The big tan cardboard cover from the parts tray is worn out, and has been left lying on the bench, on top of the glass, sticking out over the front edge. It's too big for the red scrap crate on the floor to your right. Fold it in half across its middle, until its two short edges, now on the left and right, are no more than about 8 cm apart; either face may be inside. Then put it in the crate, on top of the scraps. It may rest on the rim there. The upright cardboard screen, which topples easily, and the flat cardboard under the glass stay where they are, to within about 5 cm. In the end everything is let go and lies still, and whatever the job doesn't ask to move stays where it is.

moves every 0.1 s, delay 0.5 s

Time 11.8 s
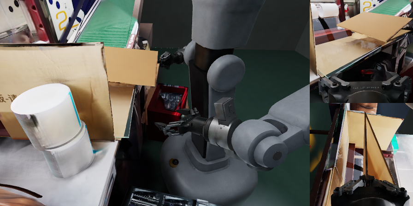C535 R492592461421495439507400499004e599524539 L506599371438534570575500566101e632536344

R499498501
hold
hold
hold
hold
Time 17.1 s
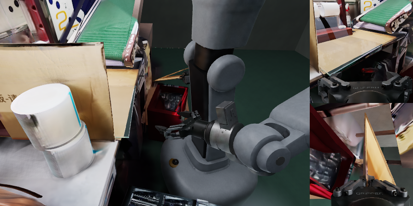C535 R543657553462544582485410541004e602541515 L506600370438534571575500566102e631537343

R502502499
hold
hold
hold
hold
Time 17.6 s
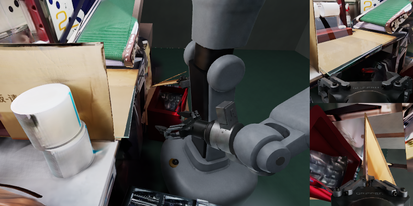C535 R538665549463547580481412543004e596548514 L506600370438534571575500566102e631537343

hold
R501510500
R502520500
R502529501
R503534502500499500496
R504537502e466525489
R506538503e461527485
R502533497498499498514
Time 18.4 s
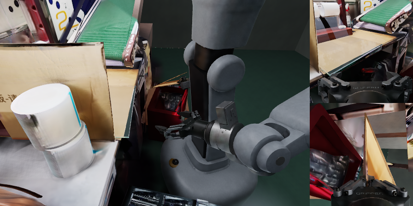C535 R539666548463547580480412543004e595548513 L506600370438534571575500566102e631537343

R506530493494500496511
R508533487491500495517
R508535487490500494511
R505533488491500495511
R504531490492500496507e477510494
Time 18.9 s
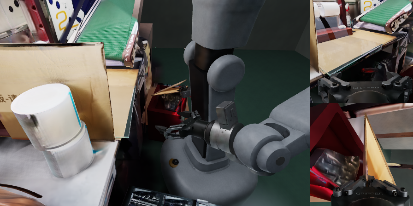C535 R540685548463548579480412544005e581560506 L506600370438534571575500566102e631537343

R505528491493500496507e477509493
R501525491493498496500
R503517492495499497500
R505510490496500498500
R504505492
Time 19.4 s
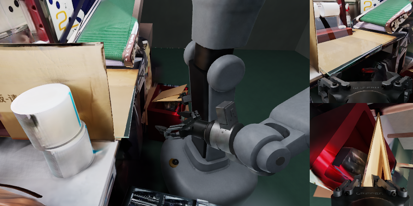C535 R544703542468564570474423558025e573564502 L506600370438534571575500566102e631537343

R502502496
R501501498
R501501498
R501501499
hold
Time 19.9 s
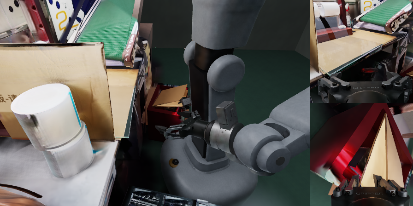C535 R546712538470571563469430564034e566567499 L506600370438534571575500566102e631537343

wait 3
R502499495500495500500
R503498490500490500500
R506492488500489500500
R507487487500490500500
R510480487500489500500
R513475487500488500500
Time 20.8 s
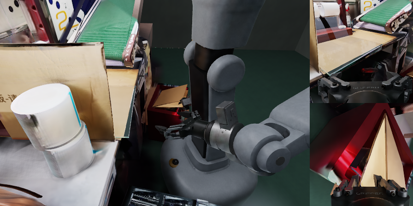C535 R546712537470572563469431565034e566567499 L506600370438534571575500566102e631537343

R516469488499488500532
R515464490498488500532e523472544
R510464494498489500540e515473543
R506467494498490500530
R504472496499493501533
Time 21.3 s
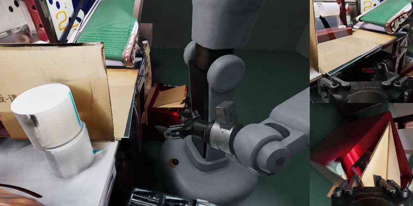C535 R550706530459573555456431557032e576562506 L506600370438534571575500566102e631537343

R503475498500494501522
R500486500500496500512
R498495501
R496498501
R497499500
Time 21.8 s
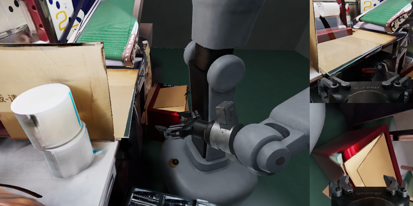C535 R557690526450574545444433549084e587549524 L506600370438534571575500566102e631537343

R497499501
R498499501
hold
hold
hold
